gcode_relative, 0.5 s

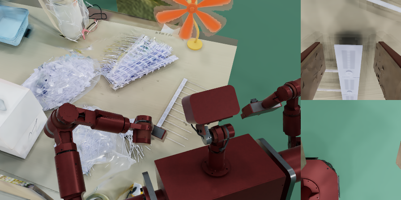R 338 -411 60, 25 2 -97, -2 -100 -3, 74. L 387 56 23, 20 -19 -96, 70 72 0, 37. Camera -138 226 1161, 52 -16 -84, -29 -96 0

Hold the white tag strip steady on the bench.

T2 G91 G1 X0.0 Y-0.3 Z-4.9 A0.0 B0.0 C0.0 S36.9
